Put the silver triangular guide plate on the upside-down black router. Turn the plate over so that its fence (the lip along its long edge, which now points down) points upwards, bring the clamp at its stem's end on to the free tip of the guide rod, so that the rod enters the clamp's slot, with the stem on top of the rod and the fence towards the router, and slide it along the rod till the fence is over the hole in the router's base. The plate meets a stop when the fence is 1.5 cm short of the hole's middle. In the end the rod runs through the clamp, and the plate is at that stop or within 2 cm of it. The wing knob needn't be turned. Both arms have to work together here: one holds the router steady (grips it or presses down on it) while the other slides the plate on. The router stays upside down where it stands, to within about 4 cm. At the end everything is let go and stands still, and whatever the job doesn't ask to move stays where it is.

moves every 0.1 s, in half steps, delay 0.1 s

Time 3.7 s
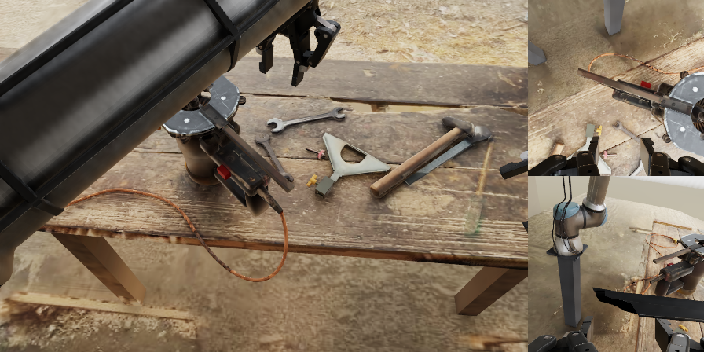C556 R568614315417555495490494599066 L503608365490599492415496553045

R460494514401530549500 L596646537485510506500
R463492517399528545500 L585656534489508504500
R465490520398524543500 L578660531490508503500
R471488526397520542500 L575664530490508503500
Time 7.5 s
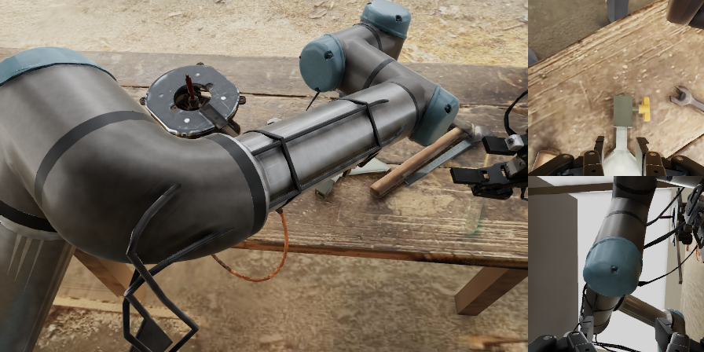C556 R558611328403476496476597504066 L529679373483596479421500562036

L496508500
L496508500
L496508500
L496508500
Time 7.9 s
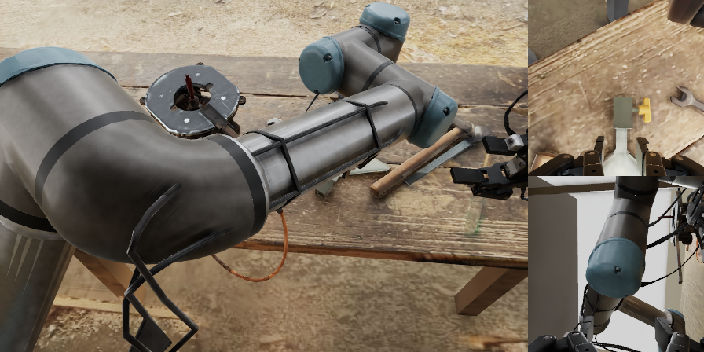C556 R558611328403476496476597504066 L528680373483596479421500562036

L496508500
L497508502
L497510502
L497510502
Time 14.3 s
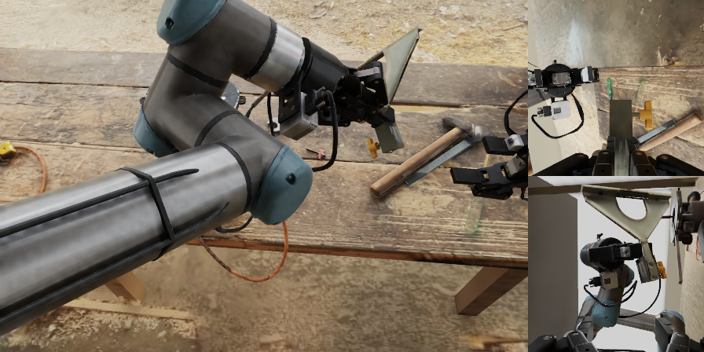C556 R558611328403476496476597504066 L538614349580559507440579513014

L497424416501456423490
L495434429501464434490
L494452450501476453490
L495468468501484469490
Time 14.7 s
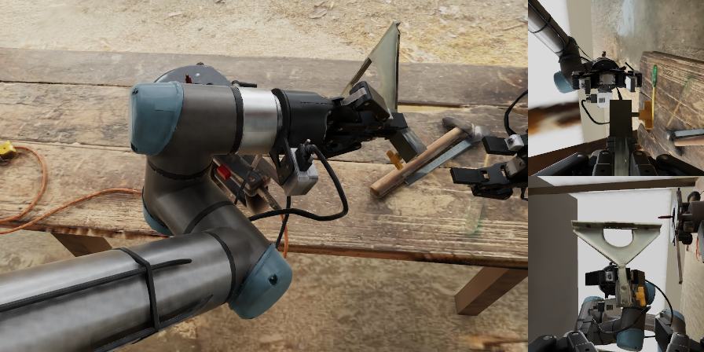C556 R558611328403476496476597504066 L539606339592531524466594506014

L497480483500492484490
L499490491499496491490
L500494496
L501496497
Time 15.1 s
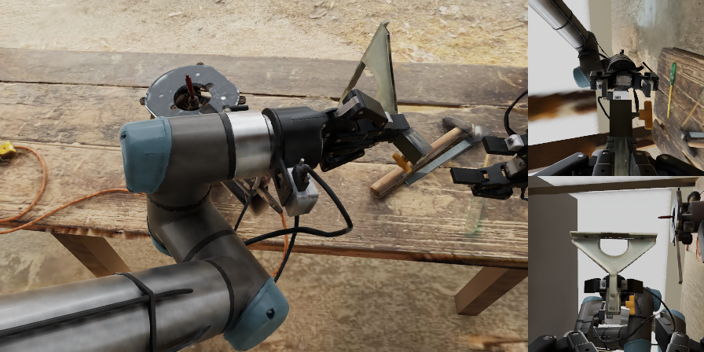C556 R558611328403476496476597504066 L538603336593523528475597504014

hold
hold
hold
hold
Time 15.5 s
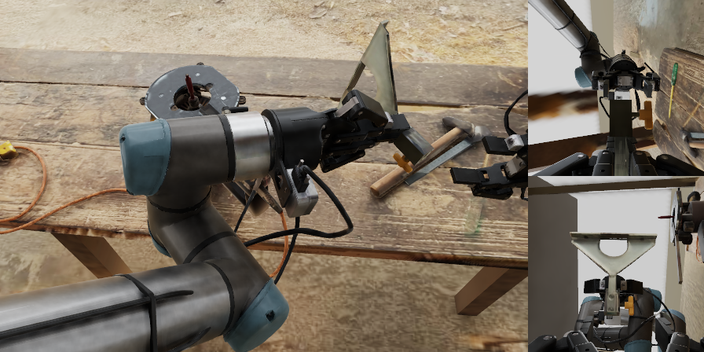C556 R558611328403476496476597504066 L538603336593522528476597504014

hold
R488496500
R476494502
R464490502
R466492501
R463490501
R462490502
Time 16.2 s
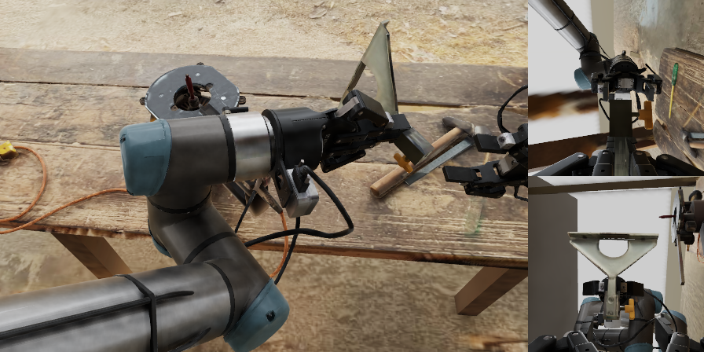C556 R555610329403476496476597504066 L538602336593522528476597504014

R459488501
R457488502
R457488502
R459488501
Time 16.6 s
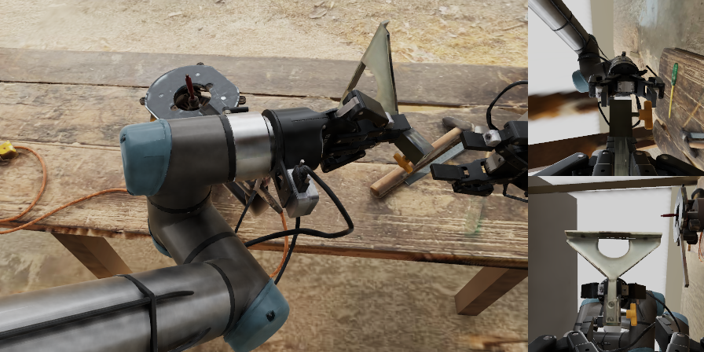C556 R551609329403476496476597504066 L538603336593522528476597504014

R465490500
R468490500
R469492499
R472492500
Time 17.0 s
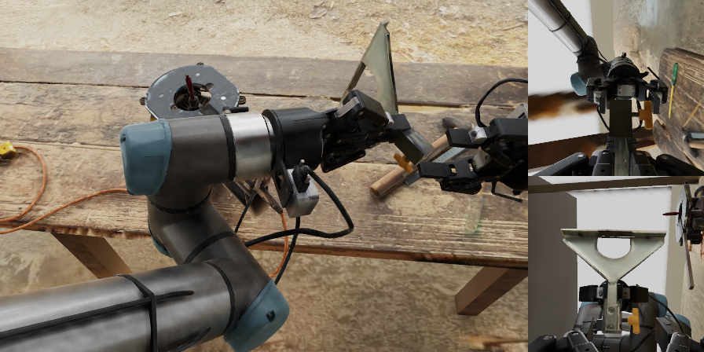C556 R546607329403476496476597504066 L538603336593522528476597504014

R474494499
R477494500
R478494499
R479494500
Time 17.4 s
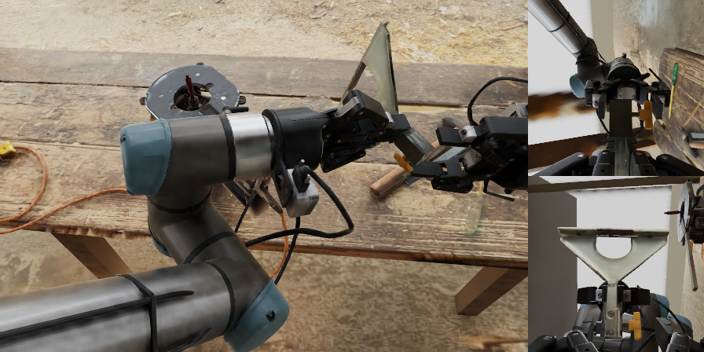C556 R543607329403476496476597504066 L538602336593522528476597504014

R481496499
R484496500
R486496499
R487498498
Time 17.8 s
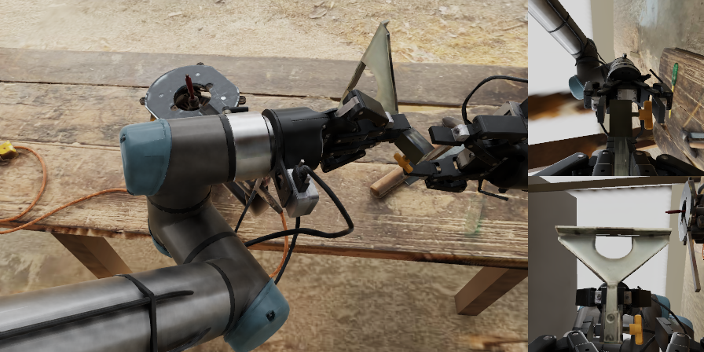C556 R541606329403476496476597504066 L538602336593522528476597504014

R488498500
R488498500
R490498499
R490498499
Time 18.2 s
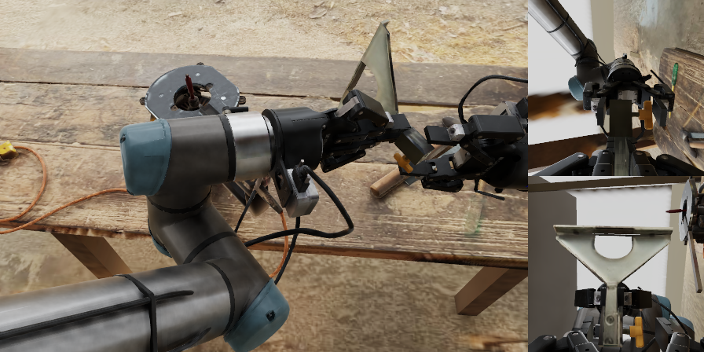C556 R540606329403476496476597504066 L538602336593522528476597504014

R490498499
R490498499
R493498500
R493498500
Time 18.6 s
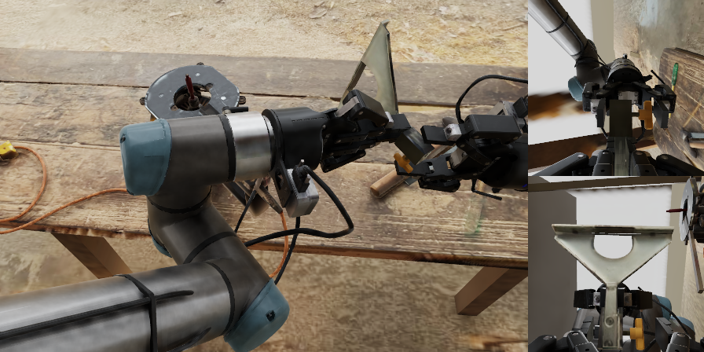C556 R538606329403476496476597504066 L538602336593522528476597504014

R493498500
R493498500
R490498499
R490498499
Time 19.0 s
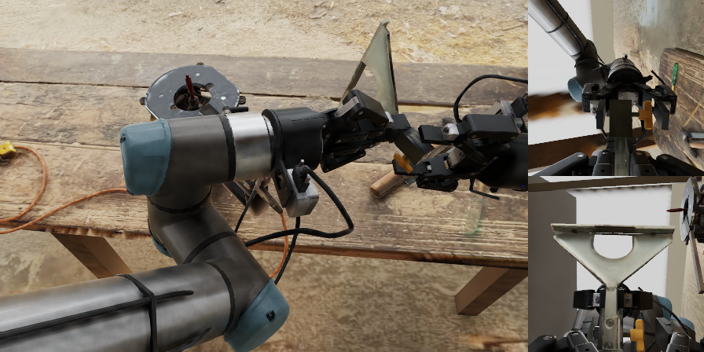C556 R538605329403476496476597504066 L538602336593522528476597504014

R493498500
R495498499
R497498499
R497498499501500497460
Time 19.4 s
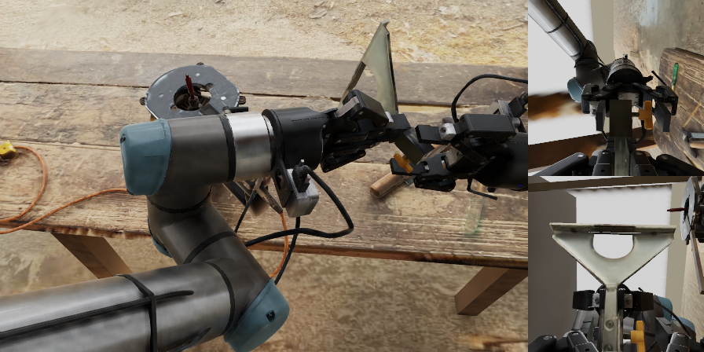C556 R537605329403476496476597504066 L538602336593522528476597504014

R497500499501500497460
R497500499500500500460
hold
R500500500500500500460
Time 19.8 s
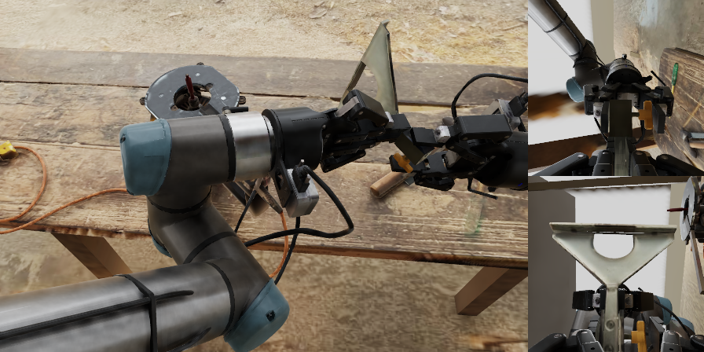C556 R537605329403477496477597504050 L538603336593522528476597504014

R500502500500500500460
R500502500500500500460
R500502500500500500460
hold
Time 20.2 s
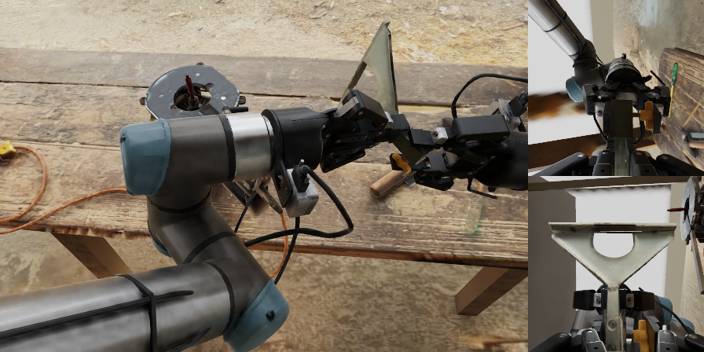C556 R537605329403477496476597504047 L538603336593522528476597504014

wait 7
L500500500500500500522
L500500500500500500522
L500500500500500500522
L500500500500500500522
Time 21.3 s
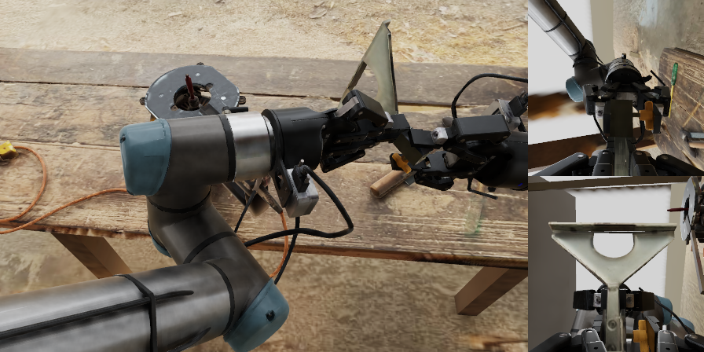C556 R537605329403477496476597504047 L538603336593522528476597504015

L500500500500500500520
hold
hold
hold
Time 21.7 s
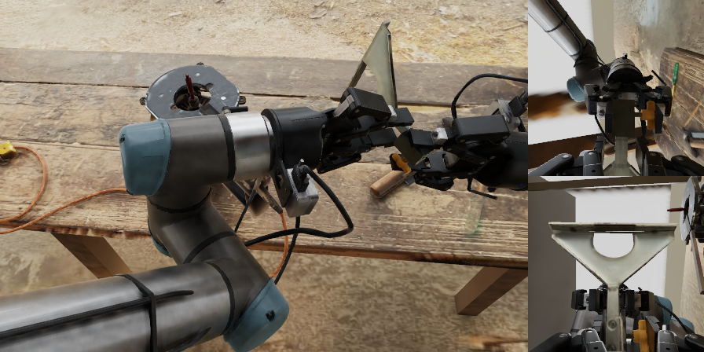C556 R537605329403477496476597504047 L538602336593522528476597504036

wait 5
L478496494
L458490488
L420480486496500505500
L391472487492498510500
L362458514476496526490
L343448536462492538490
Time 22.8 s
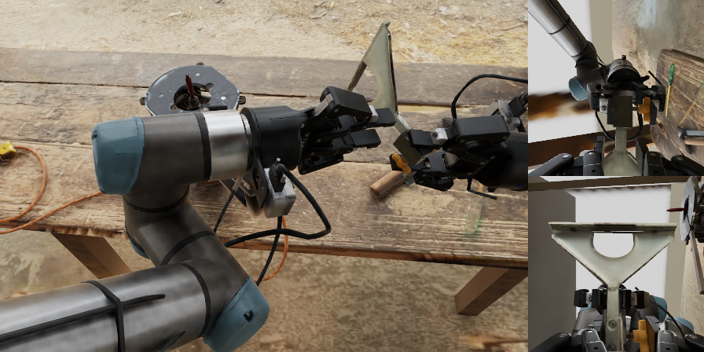C556 R537605329403477496476597504047 L530600335593524528474597502036

R492504498507502489490 L330450567449490551482
R485510497515502475490 L323452590440488560482
R469518495529504455490 L316474601437488562483
R458524492540504437490 L309492609435488563488
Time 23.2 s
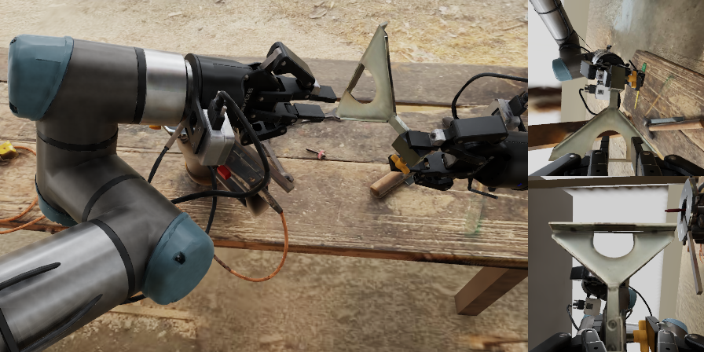C556 R536606329402481496480598507047 L512595342585546525457589485023

R449528493549504425490 L300510614434488562489
R448530494554506418490 L295524617436490561493
R446532495556506414490 L293534617436490561492
R447530496558506413490 L294540616438490557493
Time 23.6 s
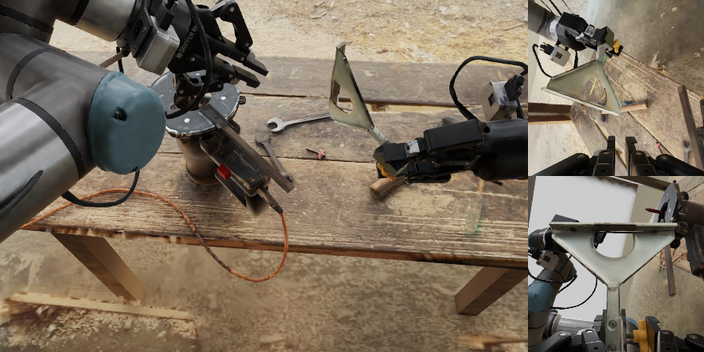C556 R530610327401511496509596525047 L491596356569571514438568462013

R447530496559506410490 L299542613440490556491
R447528496559508410490 L303544611442490555493
R445528497560508412490 L326558611443490554492
R446528499560508412490 L345570611445492553494
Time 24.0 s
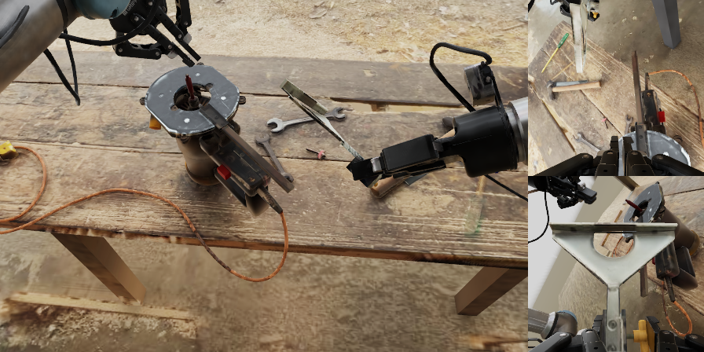C556 R523615326412547504543578546047 L467601370550587496427540445006

R446538506560508412490 L400594602453492546500
R446546511561508411490 L448614593460494539500
R444562519562508413490 L487622577470496532500
R442574524561508414490 L511622563476496526500
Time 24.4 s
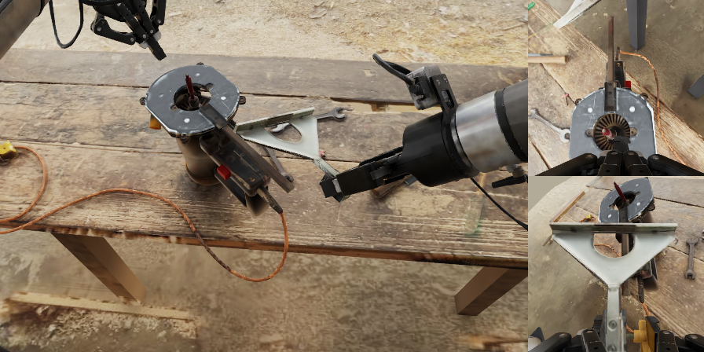C556 R517621326436574520568543560047 L454611382532592479423513437001

R453570523550506431490 L516604544484498516500
R463564519538506450490 L514586529490498511500
R476548514526504469490 L509564516494500506500
R486538508516502484490 L506548510
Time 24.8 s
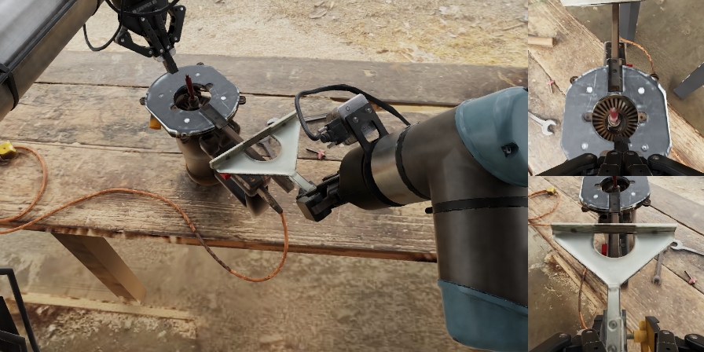C556 R511630329461584538577507564047 L455624388525593472424501435001

R493524504509502492490 L503534505
R497514502 L499522503
R498508501 L499514503
L498510501
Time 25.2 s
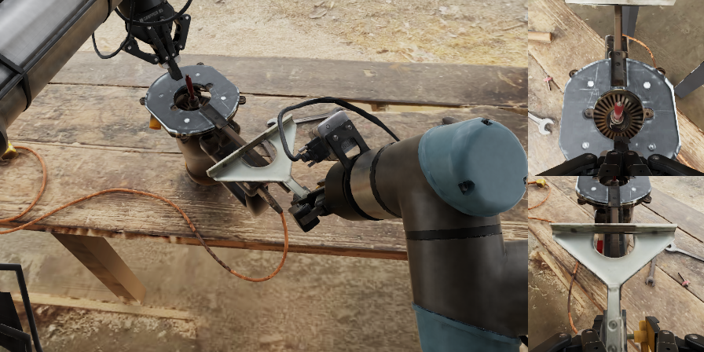C556 R510633329466584543578500563047 L456628389524593471424500436001

L498506501
L498506501
L498504501
L498504501
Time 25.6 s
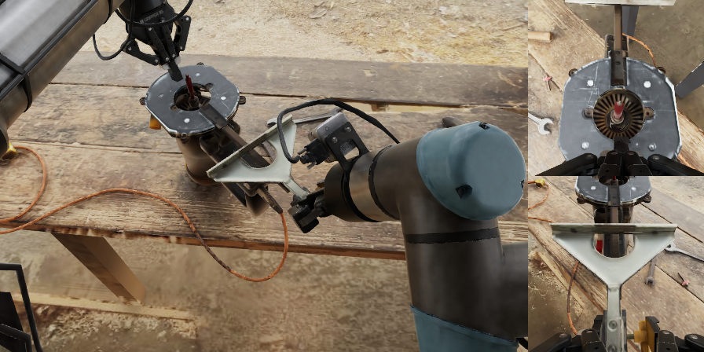C556 R510634329466584543578500563047 L455629389524593471423500436001

L498504501
L498504501
L498504501
L500504500
hold
hold
hold
hold
hold
hold
L501500502
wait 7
L499506498
L499506498
L499508498
L499508498
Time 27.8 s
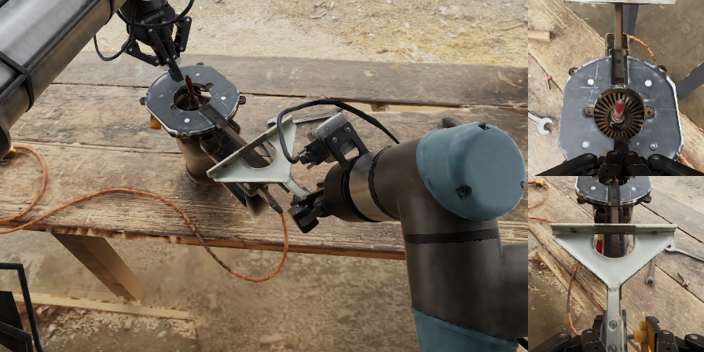C556 R510634329466584543578500563047 L456629389524593471423500436001

L499504498
L500504500
hold
L500504500
L499504498
L499504498
L499506498
L499504498
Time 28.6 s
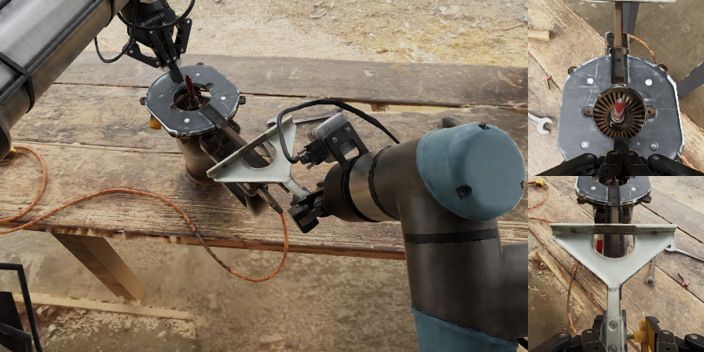C556 R510634329466584543578500563047 L456630389524593471423500436001

L500504500
L500504500
L500504500
L499506498
L499506498
L499506498
L499504498
hold
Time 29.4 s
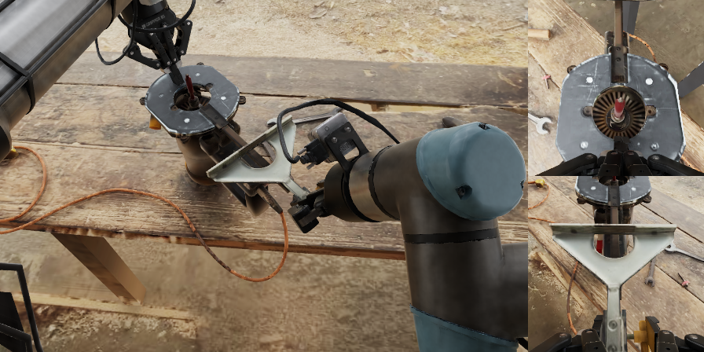C556 R510634329466583543578500563047 L455631389524593471423500436001

L500502500
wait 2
R499502503
R498504504
R497506506500498500490
R495508507
R495510507
R495510507
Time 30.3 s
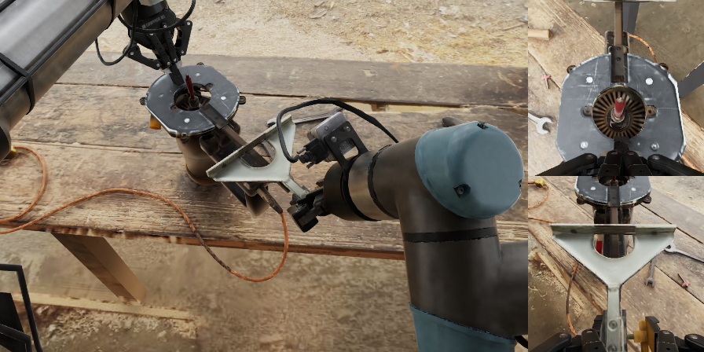C556 R510634330466583543578499563047 L456631389524593471423500436001

R495508507501498502490
R497508506 L500500500
R497506506
R499506503
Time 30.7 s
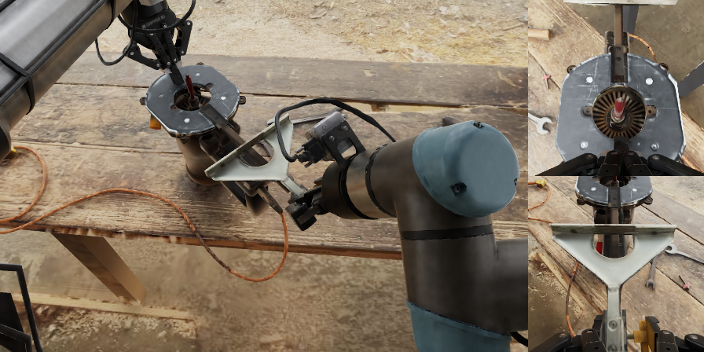C556 R509635331465583543577499564047 L456631389524593471423500436001

R499506503
R500506500
R500504500
R500504500
R500504500
R502504499 L500498500
R502504499
hold
L500500500
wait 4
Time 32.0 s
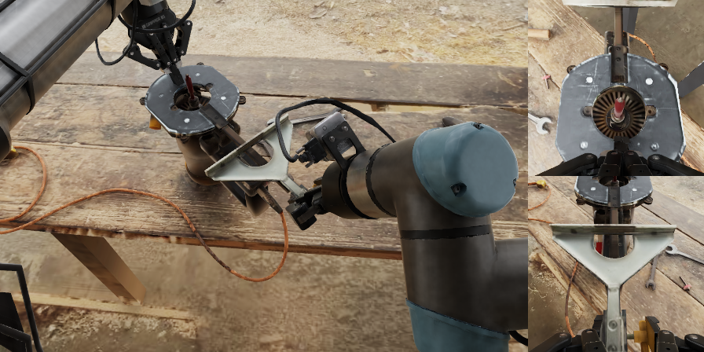C556 R509635332464583543577500564047 L455631389524593471423500436001

L500502500
hold
R497502499
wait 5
R500500500
R498498501
hold
R497498502
R498498504
R496498505
R496498505
R494498506 L500504500
R494498506
R494498506
R494498506
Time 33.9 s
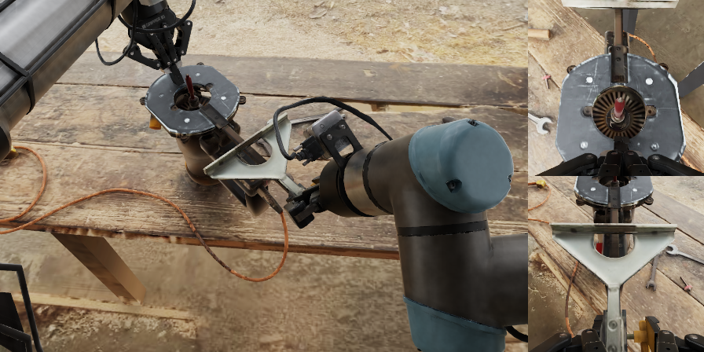C556 R508636332465583543577500564047 L456631389524593471423500436001

R494498506 L499502498
R494498506
R494498506 L499500498
R494498506
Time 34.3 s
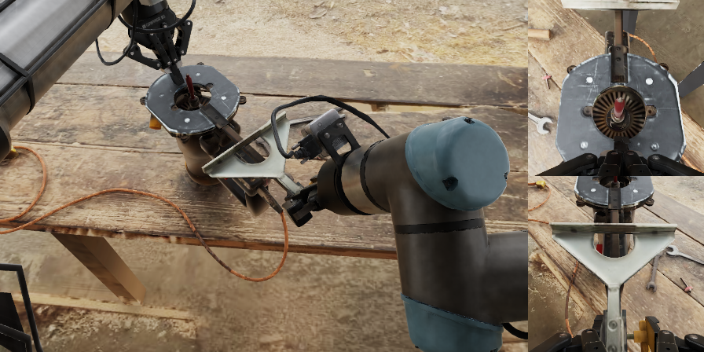C556 R508636333464583543577500564047 L456631389524593471423500436001

R495498507
R495498507 L499500498
R496498505 L499498498
R498498504
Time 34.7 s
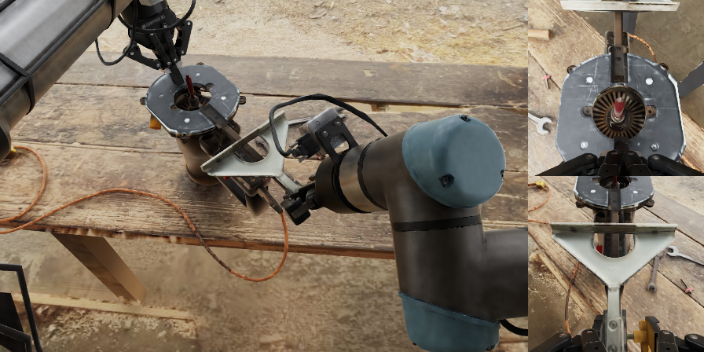C556 R507636333464583543577500564047 L456631389524593471423500436001

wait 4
R500498500498500497490
R499496498497500495490
R498498501497500495490 L500500500
R497498502
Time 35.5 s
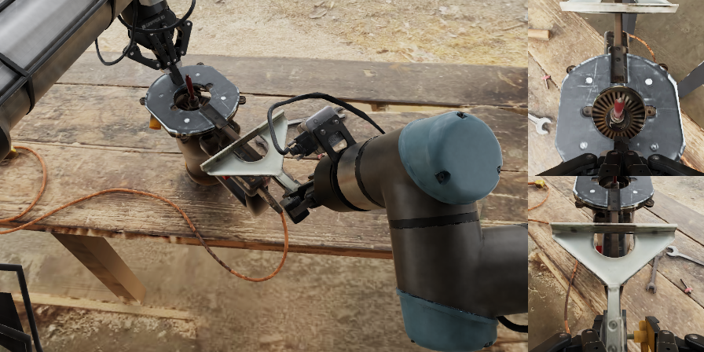C556 R507635334465584543577499564047 L455631389524593471423500436001

R494498506
R492498510
R489500513 L500502500
R486500515
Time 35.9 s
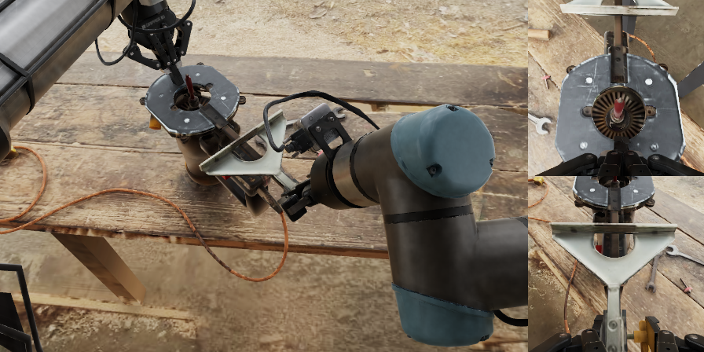C556 R506635334466584542577499564047 L455631389524593471423500436001

R483500519
R481498523
R479498524
R477500528
